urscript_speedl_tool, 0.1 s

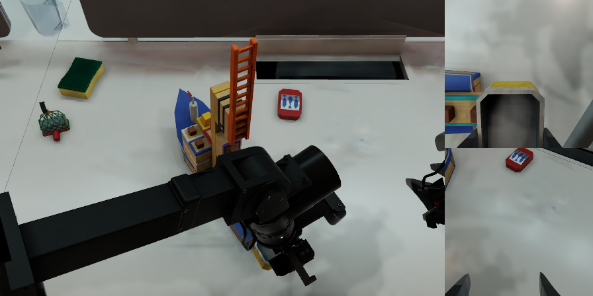R 307 531 317, -38 64 66, 86 -1 50, 51. L 88 608 243, 22 97 12, 46 1 -89, 45. Camera 719, 0 82 57, 100 0 0

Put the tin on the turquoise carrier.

speedl(in_tool([0.000, 0.000, 0.000, 0.00, 0.00, 0.00]), a=5) # right
rq_move(106) # right
speedl(in_tool([-0.006, 0.001, 0.018, 0.00, 0.00, 0.00]), a=5) # left
rq_move(255) # left
